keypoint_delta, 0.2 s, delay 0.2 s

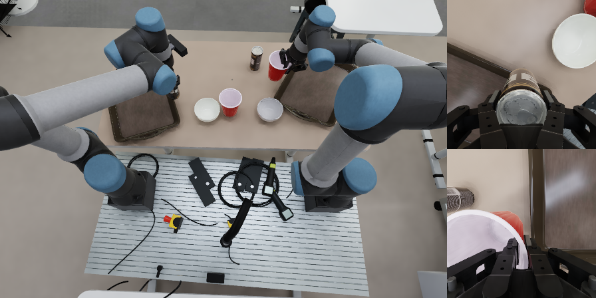R 269 846 708, -16 98 10, 84 19 -51, 7. L -211 800 608, 0 100 0, 69 0 -73, 50. Camera 988, 0 93 38, 100 0 0

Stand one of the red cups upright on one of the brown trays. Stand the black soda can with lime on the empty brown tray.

R617503511504501498496499503 L437546451473501529528501471
